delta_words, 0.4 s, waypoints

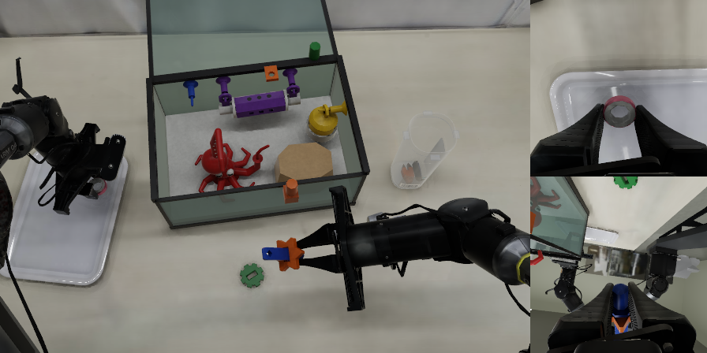R 38 661 173, -91 42 -2, 10 17 -98, 14. L -323 805 341, 4 100 -2, -17 -1 -99, 33. Camera 852, -1 92 40, 100 1 0

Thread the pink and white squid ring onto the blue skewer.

R right 0 tipaway 0 close 14 L left 2 up 8 away 3 tipaway 1 close 33
